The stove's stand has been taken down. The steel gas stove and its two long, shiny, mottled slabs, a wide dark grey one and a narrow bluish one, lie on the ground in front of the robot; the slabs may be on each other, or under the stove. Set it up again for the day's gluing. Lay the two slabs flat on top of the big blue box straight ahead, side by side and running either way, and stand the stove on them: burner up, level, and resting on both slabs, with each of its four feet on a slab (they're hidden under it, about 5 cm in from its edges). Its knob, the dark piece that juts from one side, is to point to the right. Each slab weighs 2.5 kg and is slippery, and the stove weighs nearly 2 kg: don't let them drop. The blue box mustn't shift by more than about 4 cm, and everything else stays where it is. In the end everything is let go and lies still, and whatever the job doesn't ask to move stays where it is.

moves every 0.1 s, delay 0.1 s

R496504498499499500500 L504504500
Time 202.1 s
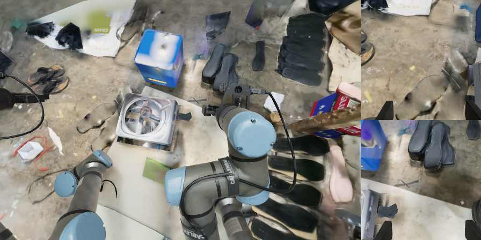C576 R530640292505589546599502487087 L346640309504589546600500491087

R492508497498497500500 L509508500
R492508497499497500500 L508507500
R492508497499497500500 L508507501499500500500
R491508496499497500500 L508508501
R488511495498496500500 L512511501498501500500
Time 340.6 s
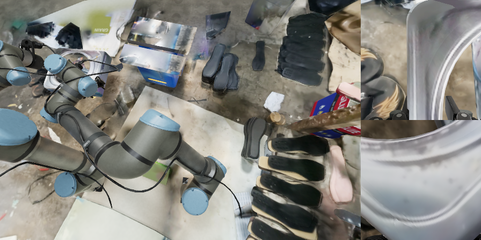C576 R369701338495600507579499562077 L303697377503596529599500488045

R496478501 L500482500
R496479501 L500482500
R496479502 L500483500
R496479502 L500483500
R496479502 L501483500
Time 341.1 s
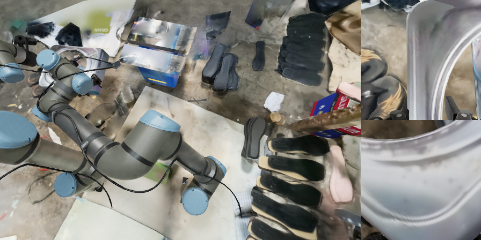C576 R368695338495600507579499562077 L302691377503596529599500488045

R496479501 L501482500
R497478501 L501482500
R496478501 L500482500
R497479501 L500483500
R497479501 L501483500
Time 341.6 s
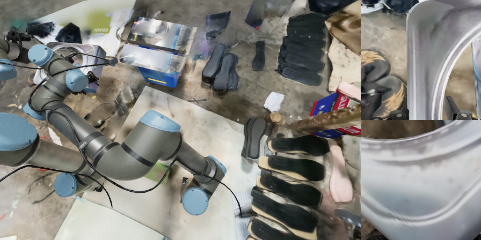C576 R368688338495600507579499562077 L302685376503596529599500488045

R498480501 L502482500
R498479502 L502481501
R498479502 L502482501
R499479502 L503482501
R500480502 L504482501
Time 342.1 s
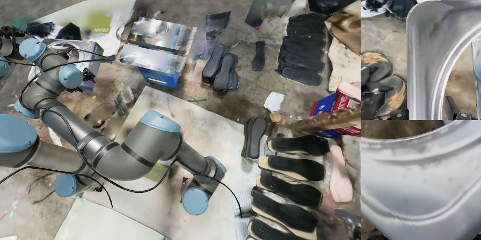C576 R368681338495600507579499561077 L302678377503596529599500488045

R501481502 L505482501
R502481502 L506483501
R503481502 L507482501
R504481502 L508483501
R505481502 L509483501
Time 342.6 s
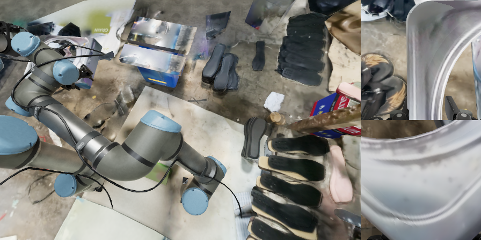C576 R369674338495600507579499561077 L303671377503596529599500488045

R506482503 L510484502
R507482503 L510484502
R508483503 L511484502
R508483502 L512485502
R509484503 L513486503
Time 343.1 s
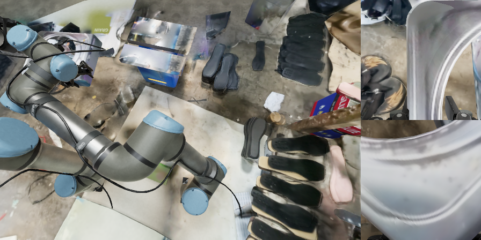C576 R373669339495600507579499561077 L307666378504596529599500488045

R509485503 L513486503
R510485504 L514487503
R511486503 L514488502
R511487503 L515489503
R511488503 L515489503
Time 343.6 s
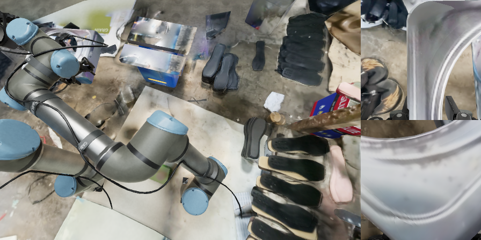C576 R378664340495600507579499561076 L312662379504596529599500488045

R512489504 L516490503
R512490503 L516491503
R512490503 L517491503
R513490503 L517491503
R513491503 L517492503
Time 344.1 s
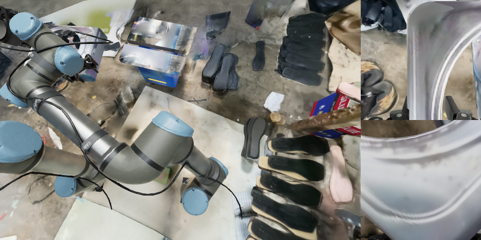C576 R384662341495600507579499561076 L318659380503596529599500488044

R512491503 L516492503
R512492503 L516492503
R512492503 L517493502
R513492503 L517493503
R512492503 L517492503
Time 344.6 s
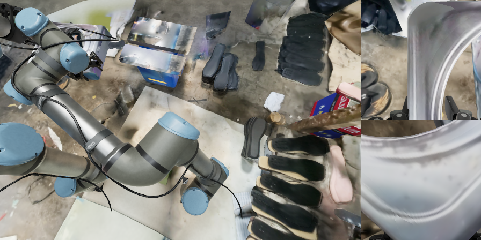C576 R390660343495600507579499561074 L324657382503596529599500488044

R508493502 L512493502
R507494502 L511495502
R507494503 L511495502
R508494503 L512495502
R506494502 L511495502
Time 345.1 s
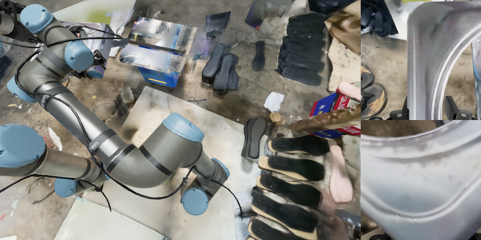C576 R394658343495600507579499561074 L328656383503596529599500488044

R507494502 L511496502
R508494502 L512495502
R505495502 L509497501
R504496501 L509497501
R504496502 L508497502
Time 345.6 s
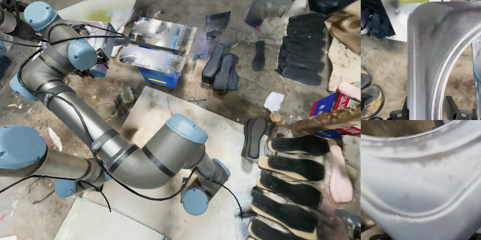C576 R397657344495600507579500561074 L331655383503596529599500488044

R505495502 L510497502
R504495502500501501490 L509497502
R504496501 L508497501
R503495501 L508497501
R503495502 L507497501
